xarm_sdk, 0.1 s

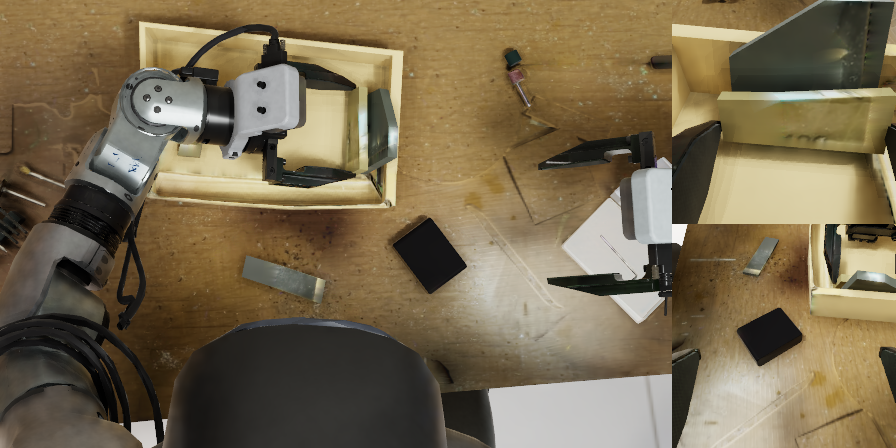R 189 -174 127, -7 87 -49, 100 7 -2, 82. L 273 -10 22, -2 -93 -36, -100 0 7, 74. Camera 126 11 844, 8 -2 -100, 2 -100 2
right.set_servo_cartesian([188.9, -174.0, 127.1, -178.1, -60.6, 92.6])
right.set_gripper_position(850)
left.set_servo_cartesian([273.2, -10.4, 21.8, 169.6, -68.5, -80.2])
left.set_gripper_position(765)

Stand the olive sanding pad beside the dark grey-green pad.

right.set_servo_cartesian([188.9, -174.1, 127.0, -178.1, -60.6, 92.7])
left.set_servo_cartesian([270.6, -12.6, 18.6, 170.0, -68.5, -81.1])
left.set_gripper_position(850)
